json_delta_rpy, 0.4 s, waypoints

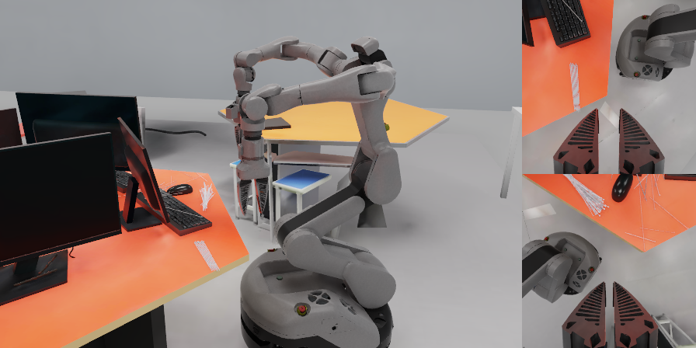R 265 -351 140, 4 3 -100, 57 -82 0, 17. L 379 398 164, 1 0 -100, -99 -11 -1, 48. Base. Camera 684 1818 814, -21 -91 -34, -97 23 0

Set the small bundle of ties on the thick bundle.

{"right": {"position": {"x": 0.1, "y": 0.1, "z": 0.0}, "grip": 0.13}, "left": {"position": {"x": 0.0, "y": 0.2, "z": 0.1}, "rotation": {"roll": 0.1, "pitch": 0.0, "yaw": 0.0}}, "base": {"forward": 18.7, "left": -5.6, "turn_left": 0.3}}
